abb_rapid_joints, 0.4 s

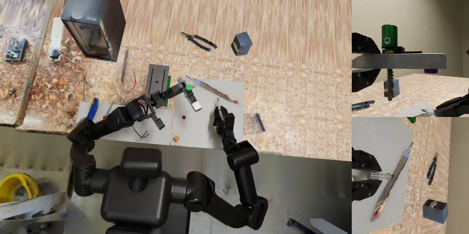R joints 25 -49 -37 -142 -76 54 -17, 445 -321 76, 84 18 -51, 21 -98 0, 17. L joints -40 29 -47 -129 -47 13 -36, 472 -120 257, 61 -80 -2, 3 5 -100, 26. Camera -20 -146 1445, 28 3 -96, 13 -99 0
T_ROB_R: MoveAbsJ [25.3,-49.1,-36.8,-142.4,-76.2,54.4,-16.7], vmax, fine, tool0;
T_ROB_R: g_MoveTo 16.6;
T_ROB_L: MoveAbsJ [-40.5,29.2,-46.8,-129.4,-47.5,12.8,-35.8], vmax, fine, tool0;
T_ROB_L: g_MoveTo 26.0;

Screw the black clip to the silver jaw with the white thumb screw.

T_ROB_R: MoveAbsJ [26.2,-50.5,-42.2,-144.0,-78.4,57.9,-15.0], vmax, fine, tool0;
T_ROB_R: g_MoveTo 0.0;
T_ROB_L: g_MoveTo 0.0;
